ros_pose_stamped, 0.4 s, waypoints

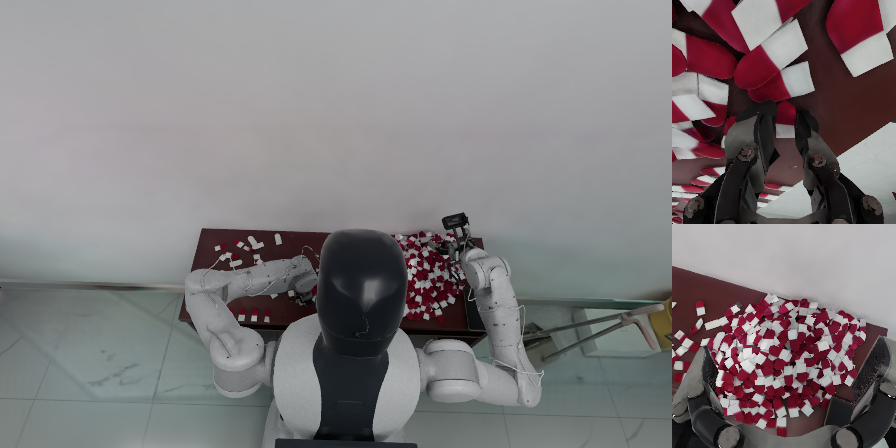R 457 -337 315, 79 23 -57, 30 -95 3, 120. L 335 135 12, 0 -1 -100, -87 -50 0, 15. Camera -186 40 1403, 53 -1 -85, 3 -100 3
right_pose: {position: {x: 0.4573, y: -0.3365, z: 0.3148}, orientation: {x: -0.876, y: -0.140, z: -0.459, w: 0.056}}
right_gripper: {position: 0.1202}
left_pose: {position: {x: 0.3348, y: 0.1353, z: 0.0118}, orientation: {x: 0.865, y: -0.502, z: 0.002, w: 0.003}}
left_gripper: {position: 0.0150}

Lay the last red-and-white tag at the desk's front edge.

left_pose: {position: {x: 0.3311, y: 0.1388, z: 0.0262}, orientation: {x: 0.874, y: -0.485, z: 0.000, w: 0.003}}
left_gripper: {position: 0.0000}
